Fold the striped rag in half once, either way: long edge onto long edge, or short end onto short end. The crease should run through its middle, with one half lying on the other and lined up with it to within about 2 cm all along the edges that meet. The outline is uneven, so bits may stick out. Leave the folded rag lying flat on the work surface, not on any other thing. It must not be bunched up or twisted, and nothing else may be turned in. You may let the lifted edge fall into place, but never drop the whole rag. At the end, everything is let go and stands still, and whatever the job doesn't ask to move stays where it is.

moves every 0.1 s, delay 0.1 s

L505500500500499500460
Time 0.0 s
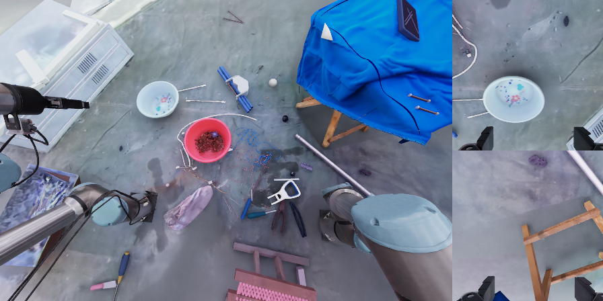C573 R696614305502587549400499506088 L366609331505587549401500510087

L510500500499499500460
L524501498498496499460
L537502497497495499490
L557504492495492498460
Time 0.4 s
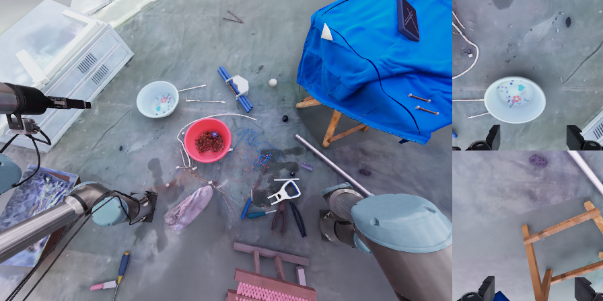C573 R696614305502587549400499506088 L369610331504587548400500509067

L573506487493489498471
L589510478492487497482
L599513469491485497482
L603517458490483497492
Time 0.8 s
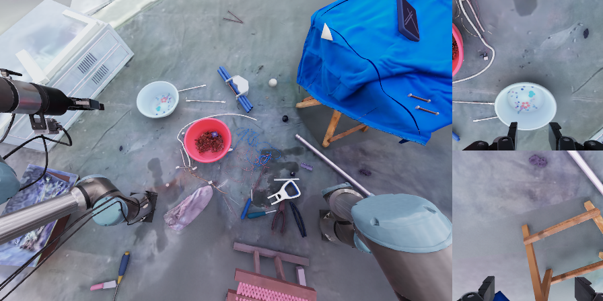C573 R696614305502587549400499506088 L385611328502590543400502501035

L604520449490483497500
L600524439490482497500
L595528431489482497500
L587532422489482497500
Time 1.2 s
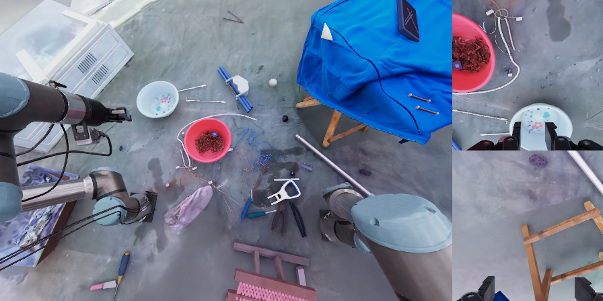C573 R696614305502587549400499506088 L407616319500593536401505488030

L580536415489482497500
L570540408489482497500
L561545403489482497500
L549549399489482497500
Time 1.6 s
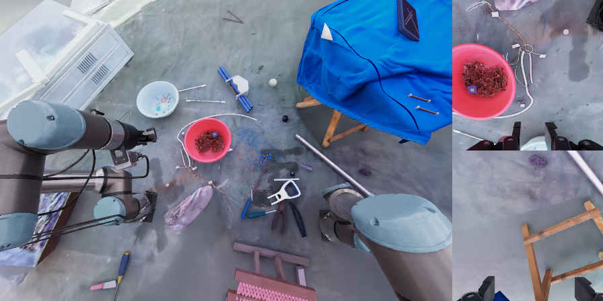C573 R696614305502587549400499506088 L429623301498596527404506473030

L540553396489483497500
L527558395489483497500
L517562395489483497500
L504567397490484497500
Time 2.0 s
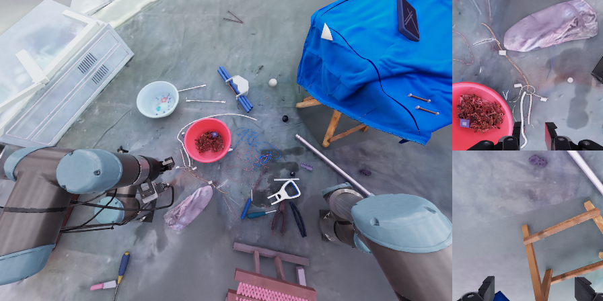C573 R696614305502587549400499506088 L441637273498599517410505457030

L494572400490484497500
L483578407491485498500
L474582413491486498500
L465588423492487498500
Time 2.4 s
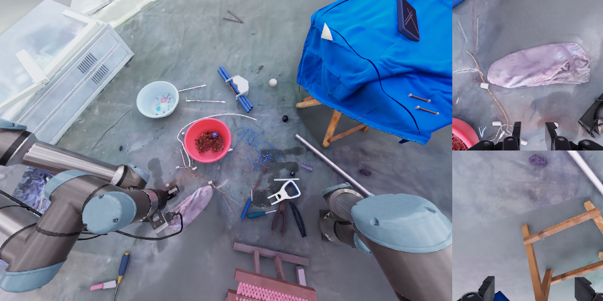C573 R696614305502587549400499506088 L441654249499600508417503445030

L458592432492488498500
L455593446494491498500
L453593457496493499500
L458583470497496500500
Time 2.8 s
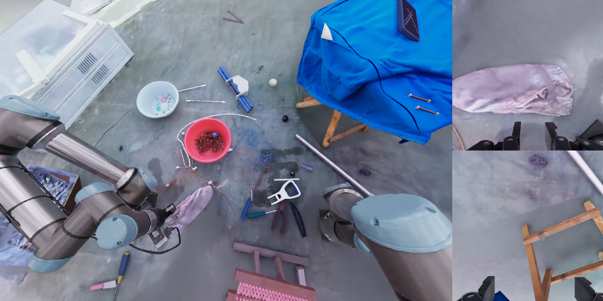C573 R696614305502587549400499506088 L433673233500600502422501437030

L462574480
L471557489
L479543494
L487528498
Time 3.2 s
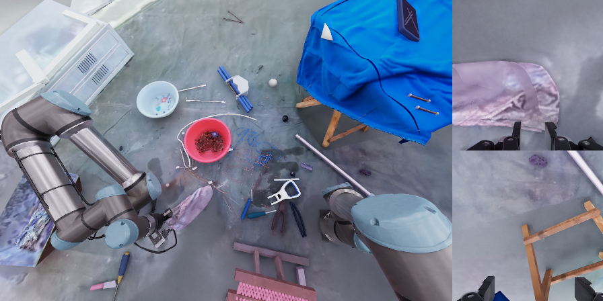C573 R696614305502587549400499506088 L423694226500600500424500435030

L492517499
L496509500
L498504500
L499502500
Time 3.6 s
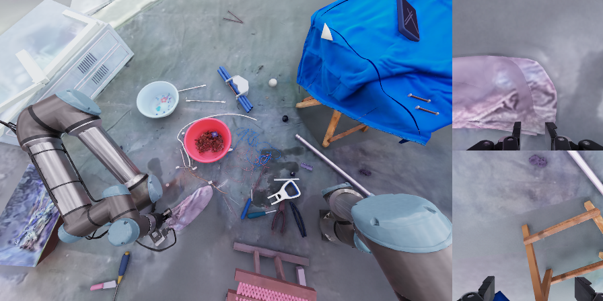C573 R696614305502587549400499506088 L420699225500600500424500435030

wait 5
L499502496
L498503493
L495509485500501500500
L493514479
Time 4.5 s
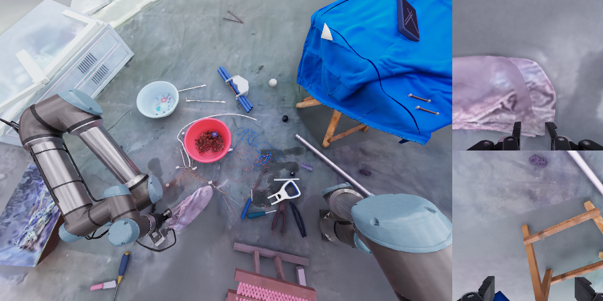C573 R696614305502587549400499506088 L420700225500600500424500435030

L492520475
L491525474501502500500
L492526479
L494526484
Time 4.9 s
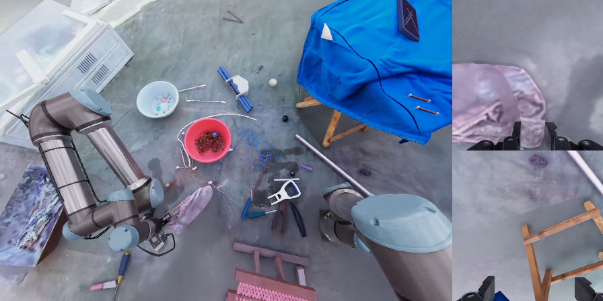C573 R696614305502587549400499506088 L418704219500600500424500436030

L496523490
L498519495
L499515498
L500512499
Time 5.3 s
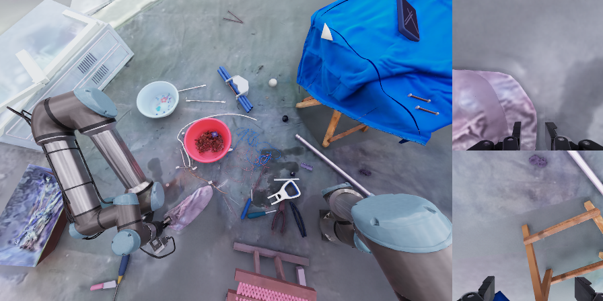C573 R696614305502587549400499506088 L417709216500600500423500436030

L501508500
L501506500
L501503501500500499470
L501502501500500499470
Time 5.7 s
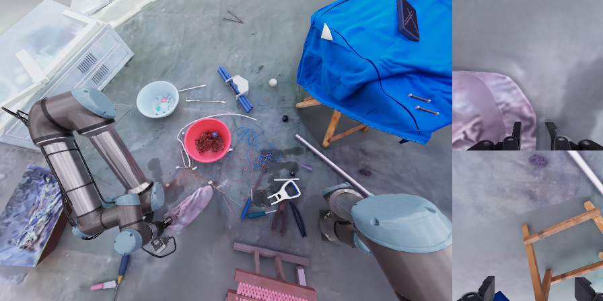C573 R696614305502587549400499506088 L417712216500600500423500436030

L500501501500500500470
hold
L500500501500500500482
L500500500500500500491
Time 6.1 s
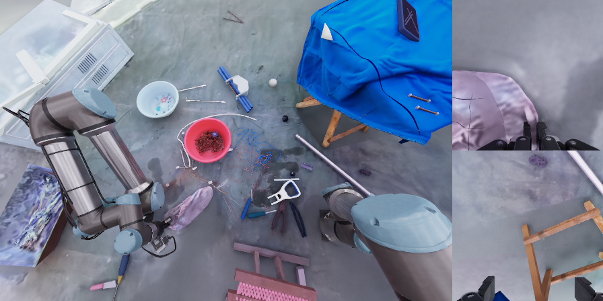C573 R696614305502587549400499506088 L417712216500600500423500436009

L500500500500500500491
L500500500500500500491
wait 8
L500497500
L500494500
L500484500
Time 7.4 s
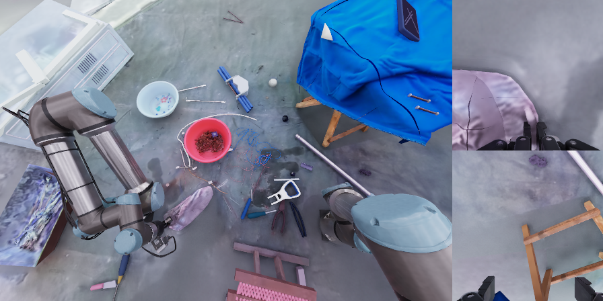C573 R696614305502587549400499506088 L417712216500600500423500436009

L500475499
L501462499
L501451499
L505441503499500501491
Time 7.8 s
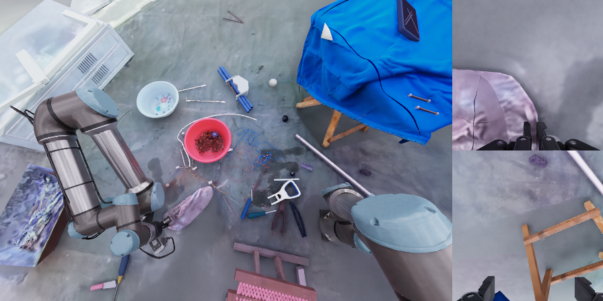C573 R696614305502587549400499506088 L417708216500600500423500436009

L510434507498500502491
L520434515497500504491
L528437521495501505491
L538445528494501507491
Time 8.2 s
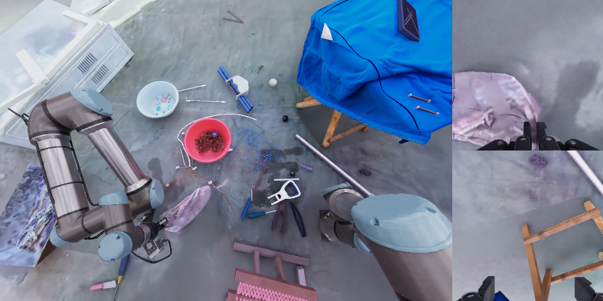C573 R696614305502587549400499506088 L419692218498600499423498436009

L546452533493502508491
L552463538492502510491
L557471541491502511491
L560483544490502511491
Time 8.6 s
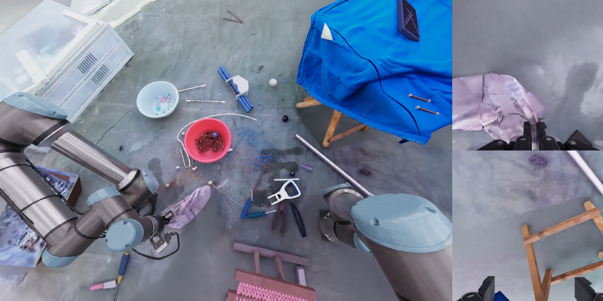C573 R696614305502587549400499506088 L427681224492600495422491437009

L562492545489502512492
L562503546489502512492
L562512545489502512492
L559524544490501511492
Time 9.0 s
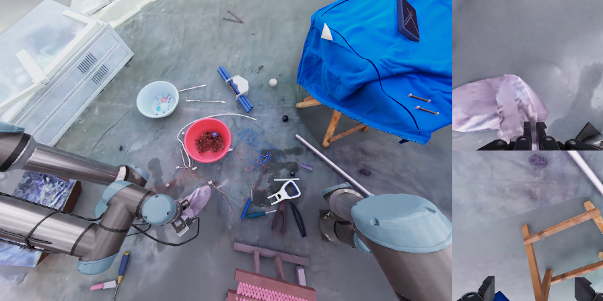C573 R696614305502587549400499506088 L443677235481597487423477440009

L557532542490501511492
L551540538491501509492
L547546535492501509492
L540547529494501507492
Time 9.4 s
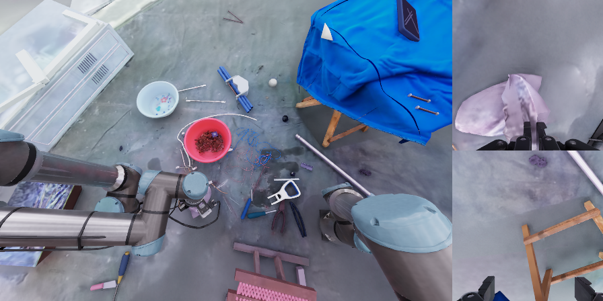C573 R696614305502587549400499506088 L457684245471594480425465444009

L534548525495501506492
L527545520496501504492
L500500500500500500492
L500500500
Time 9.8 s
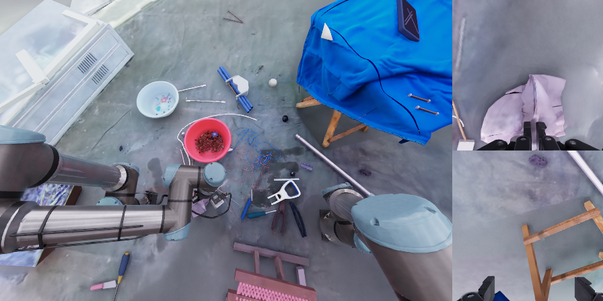C573 R696614305502587549400499506088 L464691250468592476426460445009

L501500500
L502499501
L502498501
L502497502
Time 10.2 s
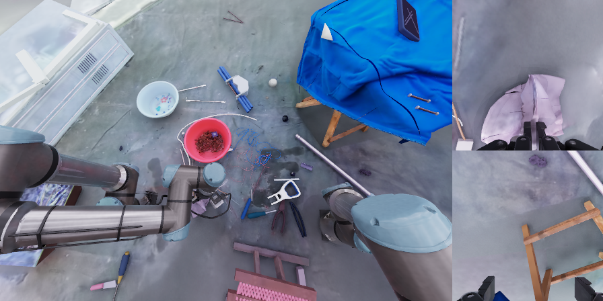C573 R696614305502587549400499506088 L464691250468592476426460445008

L501497502
L501497502
L501498501
hold
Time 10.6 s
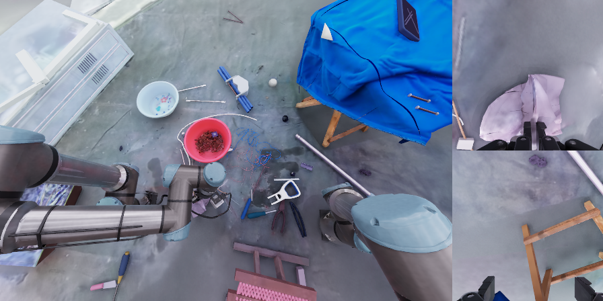C573 R696614305502587549400499506088 L464691250467592476427460445008

hold
hold
hold
hold
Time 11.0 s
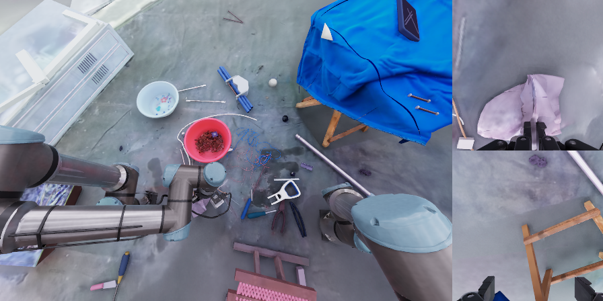C573 R696614305502587549400499506088 L464690250467592476427460445008

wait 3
L501500501
hold
L502501502
L502502502
L502502502
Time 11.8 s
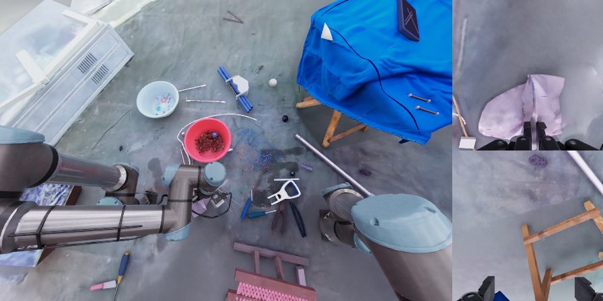C573 R696614305502587549400499506088 L464690251468592476426460445008

L503502502
L503502502
L503502503
L503502502499500500492
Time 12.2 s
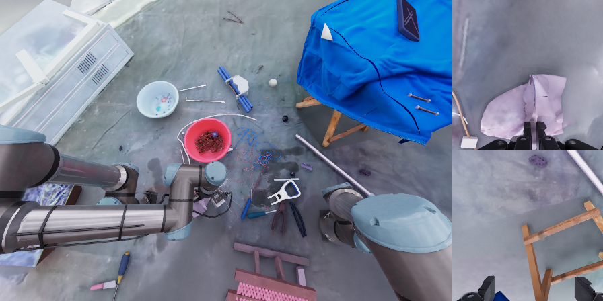C573 R696614305502587549400499506088 L465690251468592476427460445008

L503502502
L503502502
L503502502
L503502502
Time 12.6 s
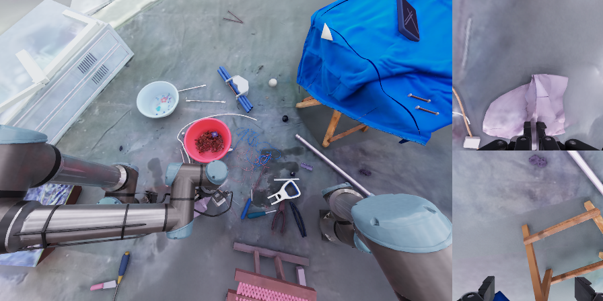C573 R696614305502587549400499506088 L466691252468592476426460445008

L503503502
L503503502
L503503502499499501492
L503503502
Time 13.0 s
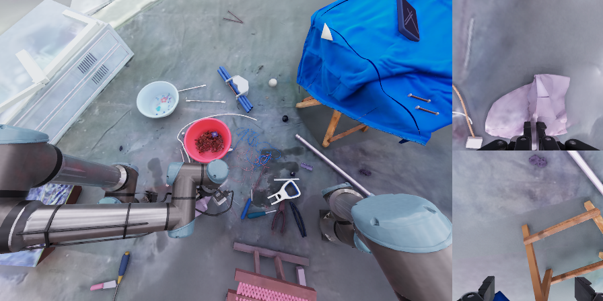C573 R696614305502587549400499506088 L466691252468591476426460446008

L502503501
L502503501
L501503501
L502503501
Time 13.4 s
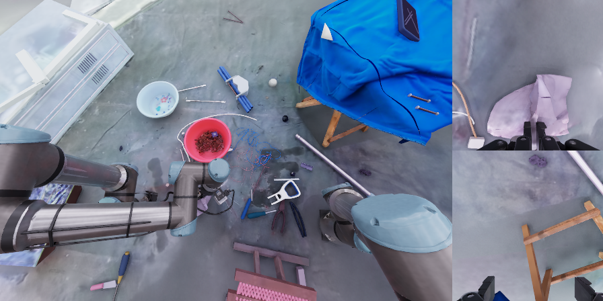C573 R696614305502587549400499506088 L467692253467591475427459445008

L502503501
L502503501
L502503501
L502504501
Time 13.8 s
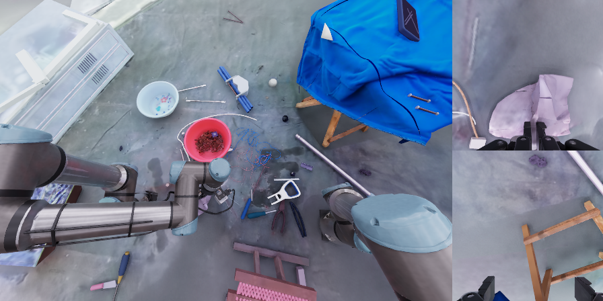C573 R696614305502587549400499506088 L468692253467591475427459445008

L502504502
L502504501
L502504501
L502504501
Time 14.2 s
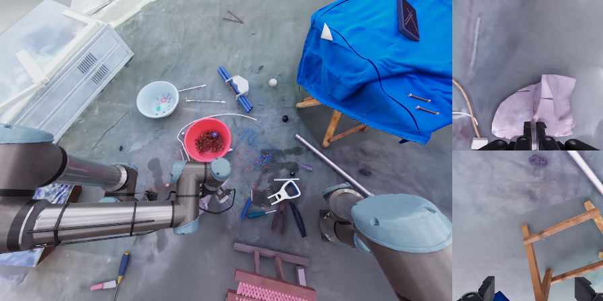C573 R696614305502587549400499506088 L468693254467591475427459445008

L502504501
L501504502
L501504502
L501504502500499501492
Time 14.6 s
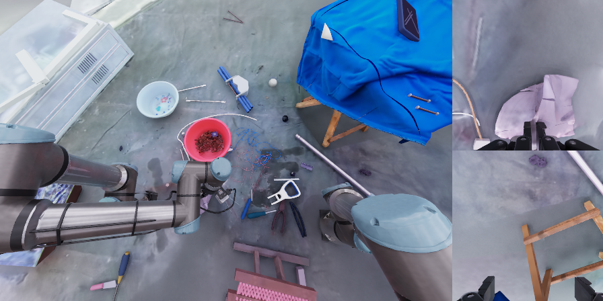C573 R696614305502587549400499506088 L469693254467591475427459445008

L500500500500500500492
L500500500
hold
hold
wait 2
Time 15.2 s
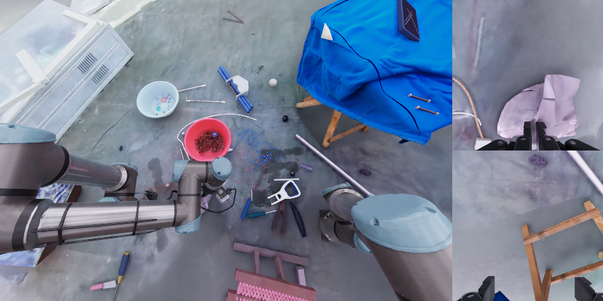C573 R696614305502587549400499506088 L469694254467591475427459445008

hold
hold
hold
hold
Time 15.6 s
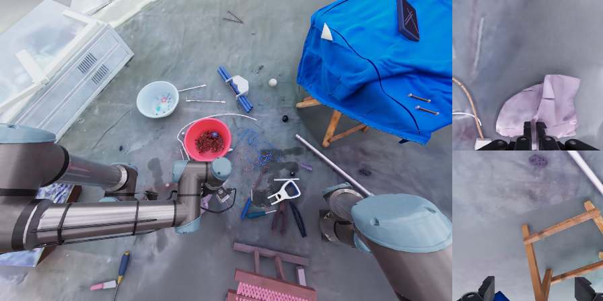C573 R696614305502587549400499506088 L469694254467591475427459445008

hold
L501501501
L503501502
L505503504499500501492
L507505506
L508508506499499502492
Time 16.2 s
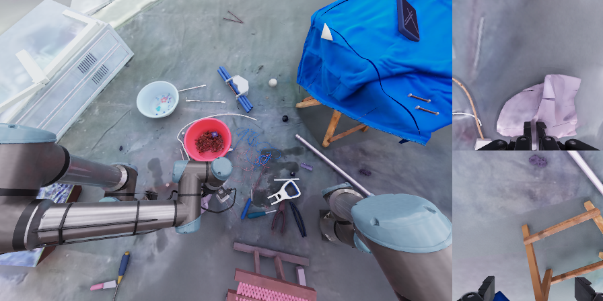C573 R696614305502587549400499506088 L469694254467591475427458445008

L508510506
L507512505499499502492
L506513504498499502492
L505514503
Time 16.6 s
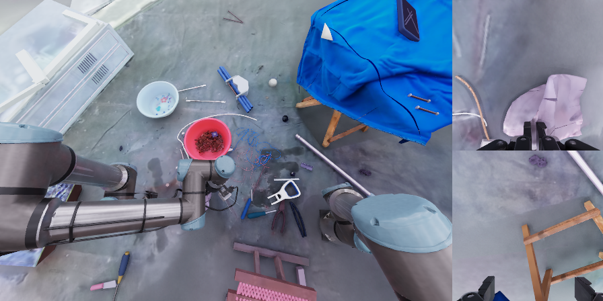C573 R696614305502587549400499506088 L471696256466590474428457445008

L504515502498499502492
L503515501
L502515501498499502492
L501515500
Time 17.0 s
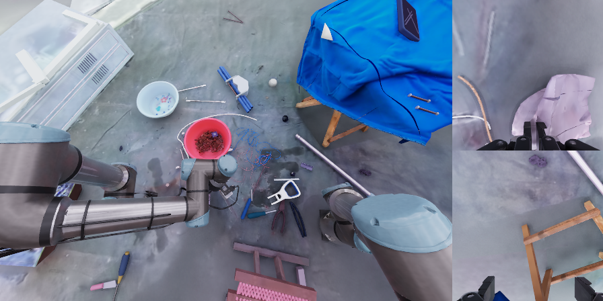C573 R696614305502587549400499506088 L471700256464589472429455446008

L500515499498499502492
L500514499
L499512499
L500509499
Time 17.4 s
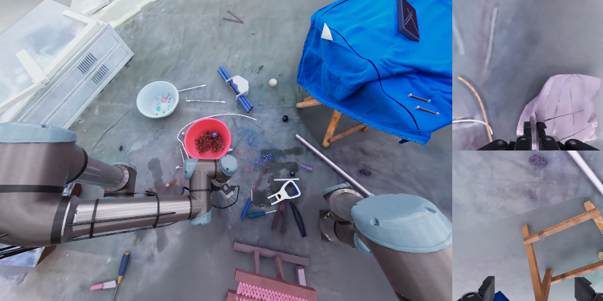C573 R696614305502587549400499506088 L471703256463588471430453446008

L500506500
L500503500
hold
hold
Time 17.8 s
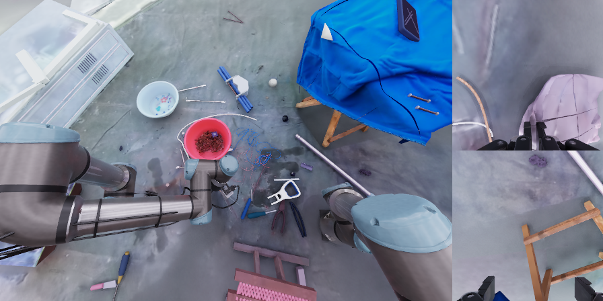C573 R696614305502587549400499506088 L471705256463588471431453446008

hold
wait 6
L501500500500500501521
L501499500500500501521
L501498500500500501521
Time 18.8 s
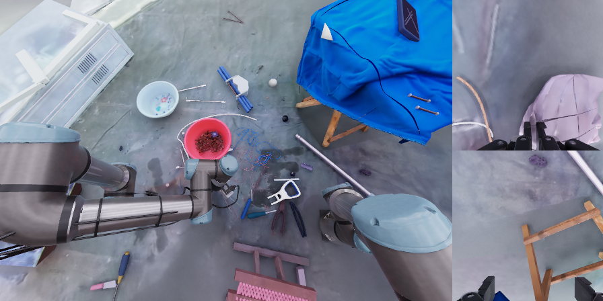C573 R696614305502587549400499506088 L471705256463588470431452446008

L501497501500500500521
L503493502500500500515
L505489504
L510474508501500498540
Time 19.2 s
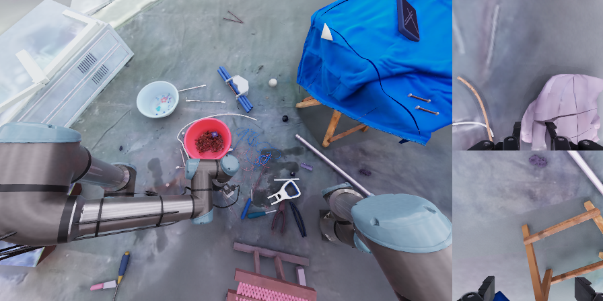C573 R696614305502587549400499506088 L472704256462588470431452446029

L514461512502500497540
L508444510507500492540
L502431508510500487540
L492428502512500485540
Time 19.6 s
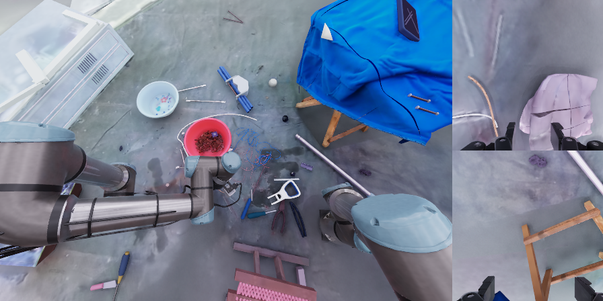C573 R696614305502587549400499506088 L474696258465589472430455445050

L485429498513500484529
L482443496511500487518
L483456496508500490518
L488472497505500493508
